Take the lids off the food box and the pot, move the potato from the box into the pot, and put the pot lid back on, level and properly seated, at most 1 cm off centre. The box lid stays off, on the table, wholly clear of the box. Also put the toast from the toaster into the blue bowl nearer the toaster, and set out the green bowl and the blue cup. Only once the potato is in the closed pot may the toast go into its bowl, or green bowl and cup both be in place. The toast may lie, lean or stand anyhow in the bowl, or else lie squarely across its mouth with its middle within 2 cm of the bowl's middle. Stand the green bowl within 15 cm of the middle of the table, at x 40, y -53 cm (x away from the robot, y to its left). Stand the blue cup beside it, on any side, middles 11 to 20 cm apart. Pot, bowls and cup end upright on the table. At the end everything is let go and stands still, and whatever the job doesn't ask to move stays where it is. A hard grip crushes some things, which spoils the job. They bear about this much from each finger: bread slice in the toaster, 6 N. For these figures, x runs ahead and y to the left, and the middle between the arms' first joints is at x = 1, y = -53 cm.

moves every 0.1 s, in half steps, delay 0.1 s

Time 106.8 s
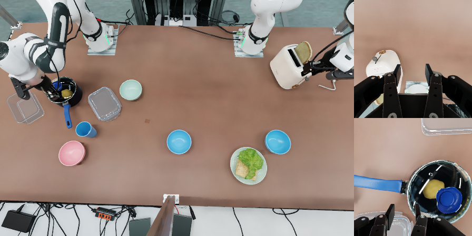C572 R343718356492600503447493584037e405603449 L650679364494599512400495492048e629590472

R554514433488506484500 L550530591490496494500
R556512433488506482500 L550532591490496494500
R558512435488506482500 L550532591490496494500
R556510435488506482500 L546530587490496494500
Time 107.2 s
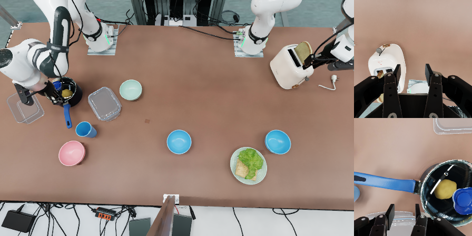C572 R348720349493600501446495584037e403604445 L657684376495599510401496488048e627592482

R558508435488506482500 L548530589492496494500
R558508435488506484500 L548530591490496492500
R558506437488506484500 L546530587490496492500
R558506435488504484500 L546532587490496492500
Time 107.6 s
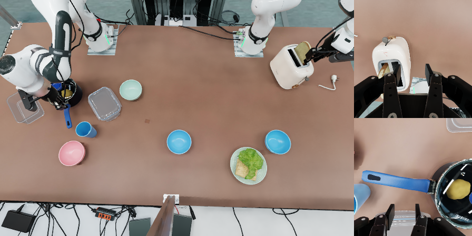C572 R352722343495600500446498584037e402605441 L665688388495600508401497484048e625594492

R558504435488504484500 L546532589490496494500
R554504437488506486500 L544530585490496494500
R554504437490506486500 L546530585490494494500
R553504439490506488500 L544530583490496492500
